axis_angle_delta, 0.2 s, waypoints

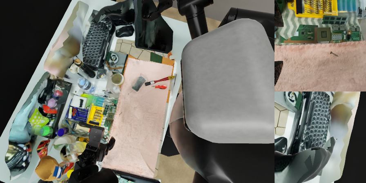R 376 -454 228, 76 29 -58, 37 -93 1, 92. L 333 214 103, 2 -35 -94, -100 -6 0, 56. Camera 208 84 866, 7 -19 -98, -94 -33 0

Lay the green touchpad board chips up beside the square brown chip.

done
